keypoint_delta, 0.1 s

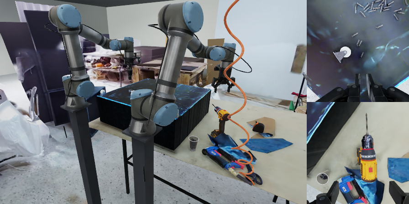R 470 391 1133, 1 100 5, 100 -2 6, 87. L -196 366 1425, 0 100 1, 28 1 -96, 16. Camera 769, 0 38 93, 100 0 0

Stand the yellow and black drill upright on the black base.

R529554506493499483500503498 L500500500501500496499500504
